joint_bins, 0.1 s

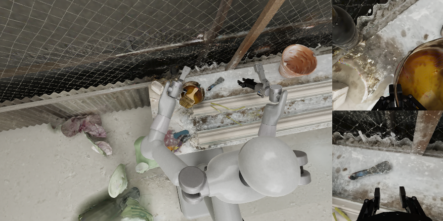R joints 17 7 14 -103 -41 68 67, 536 -262 197, 67 27 -69, 26 -96 -11, 34. L joints -55 27 55 -71 -53 68 -6, 571 125 133, 34 -29 -89, -55 -83 6, 5. Camera 98 322 1357, 27 -5 -96, -17 -99 1

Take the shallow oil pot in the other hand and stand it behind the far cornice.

134 125 127 134 120 128 134 121 128 118 126 133 103 128 161 0
